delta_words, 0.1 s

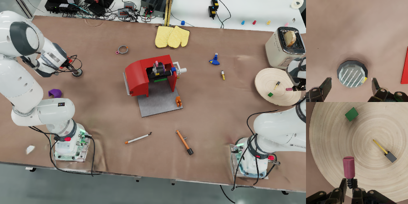R 918 1011 602, 21 98 -8, -10 10 99, 12. L -533 1055 768, 17 97 18, -72 0 70, 73. Camera 1110, 1 90 44, 100 -1 0

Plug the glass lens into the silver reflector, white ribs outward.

R left 3 up 11 near 3 ccw 1 close 12 L right 2 up 1 near 2 tipaway 1 open 1
